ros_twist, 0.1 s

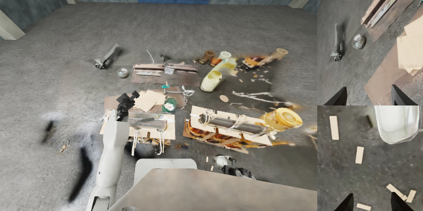R 101 -511 166, 7 -1 -100, -35 -94 -2, 40. L 570 277 599, 89 6 -46, -34 -60 -72, 47. Base. Camera 161 59 1157, 51 0 -86, 0 -100 0

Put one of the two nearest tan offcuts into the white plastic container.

right_twist: {linear: {x: 0.000, y: 0.000, z: 0.000}, angular: {x: 0.00, y: 0.00, z: 0.00}}
right_gripper: {position: 0.040}
left_twist: {linear: {x: 0.000, y: 0.000, z: 0.000}, angular: {x: 0.00, y: 0.00, z: 0.00}}
left_gripper: {position: 0.048}
cmd_vel: {linear: {x: 0.047, y: -0.015}, angular: {z: 0.02}}
